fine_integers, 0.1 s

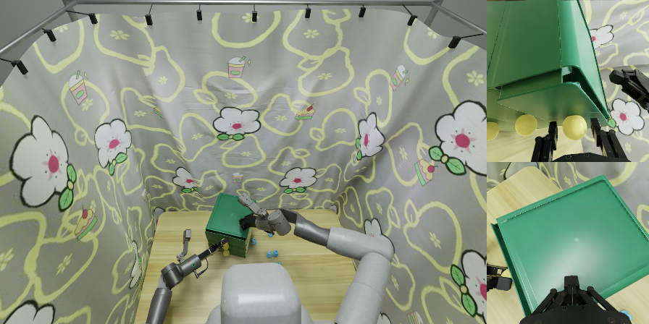R 485 28 258, 45 54 -71, 77 -64 0, 0. L 414 107 193, 61 -76 -21, -10 -34 94, 45. Camera -81 47 1257, 68 -3 -73, -3 -100 1
48503,2835,25767,-23912,-11176,-9855,0,41381,10731,19264,18020,3536,6905,4541

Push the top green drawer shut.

48503,2834,25767,-23903,-11154,-9876,0,41975,10482,19268,17998,3559,6898,4640
